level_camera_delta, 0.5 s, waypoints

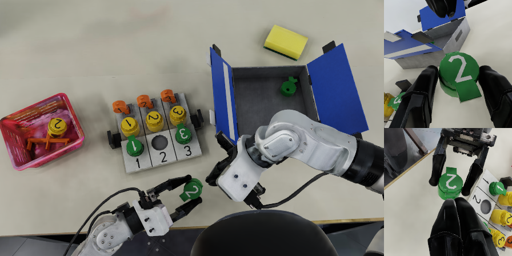R 38 546 144, -63 75 -22, -69 -40 61, 3. L -3 596 135, 87 6 48, 41 45 -79, 36. Camera 682, 0 91 41, 100 0 0

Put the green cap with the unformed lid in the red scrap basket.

R536498536495545512516 L481503531482461491464
